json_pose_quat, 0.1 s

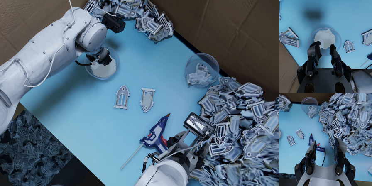R 379 -106 171, 69 -20 -70, -27 -96 0, 59. L 547 251 70, 12 -4 -99, -30 -95 0, 29. Camera 202 -20 1022, 28 11 -95, 37 -93 0
{"right": {"position": [0.379, -0.106, 0.171], "rotation": [0.054, 0.913, -0.128, 0.383], "gripper": 0.059}, "left": {"position": [0.547, 0.251, 0.070], "rotation": [0.010, 0.987, -0.150, 0.064], "gripper": 0.029}}

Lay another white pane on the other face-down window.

{"right": {"gripper": 0.060}, "left": {"position": [0.550, 0.260, 0.060], "rotation": [0.011, 0.986, -0.156, 0.062], "gripper": 0.028}}
